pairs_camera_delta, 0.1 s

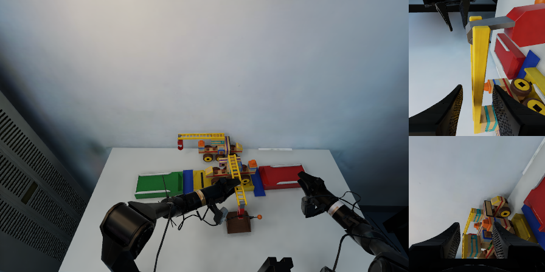R 355 156 758, -42 -54 73, 27 69 67, 40. L 116 184 771, 90 -22 37, -12 70 70, 38. Camera 872, -1 -70 -72

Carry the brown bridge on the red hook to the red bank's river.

R: position x=+0 y=+0 z=+0 rotation rx=+0.1 ry=+0.0 rz=-0.1 grip=+1 | L: position x=+7 y=-2 z=-2 rotation rx=+0.3 ry=+0.8 rz=-0.7 grip=-5
